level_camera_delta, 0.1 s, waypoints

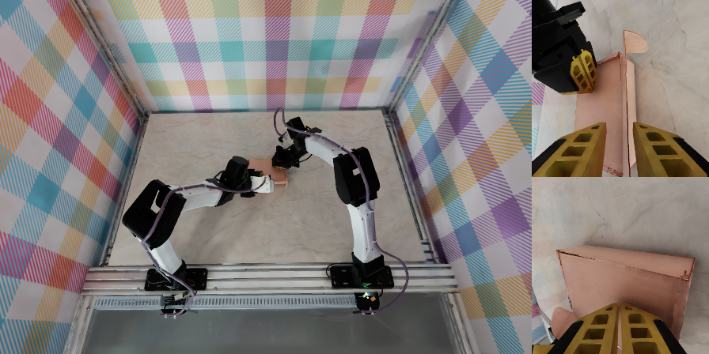R 24 910 580, -58 82 4, 82 57 5, 0. L -29 890 502, 57 66 49, 4 58 -82, 24. Camera 963, -1 86 50, 100 1 0

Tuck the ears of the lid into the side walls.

R500500500498500499500 L482501495501500500505
